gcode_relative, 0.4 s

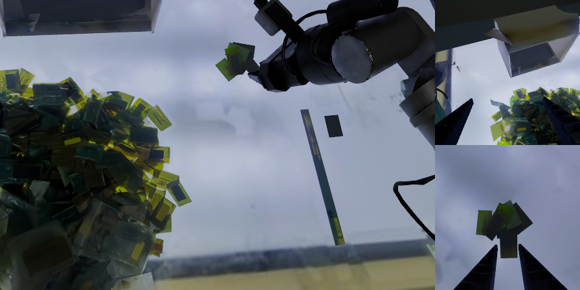R 520 -146 20, 34 30 -89, 62 -79 -3, 32. L 445 320 227, 81 -21 -55, -27 -96 -3, 103. Camera 159 193 847, 26 -27 -93, -15 -96 24

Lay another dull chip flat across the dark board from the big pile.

T1 G91 G1 X0.2 Y-0.2 Z-2.5 A0.1 B0.0 C-0.1 S25.2
